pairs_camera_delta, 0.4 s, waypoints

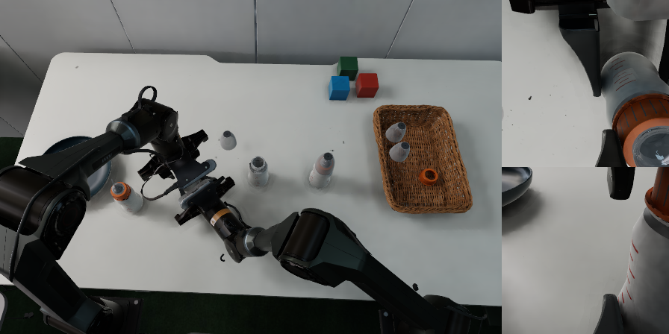R -151 40 895, -60 -56 57, 78 -57 26, 51. L -163 1 827, 1 38 92, -81 55 -22, 49. Camera 858, -2 -41 -91

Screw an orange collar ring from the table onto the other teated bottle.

R: grip=+23 | L: position x=+3 y=+0 z=-1 rotation rx=-0.6 ry=-0.4 rz=-2.7 grip=+1
